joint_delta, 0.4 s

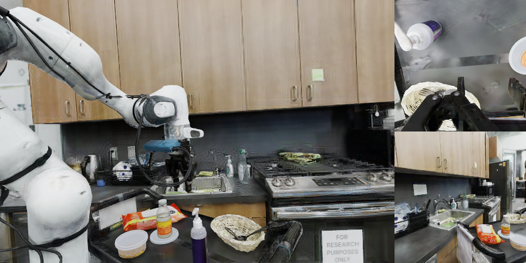R joints -12 -37 -1 -156 0 122 -5, 344 -77 247, 1 1 -100, 14 99 1, 58. Camera -174 -537 459, 81 59 -3, 59 -81 -7

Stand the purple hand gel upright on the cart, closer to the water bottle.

R454482377490416488278501
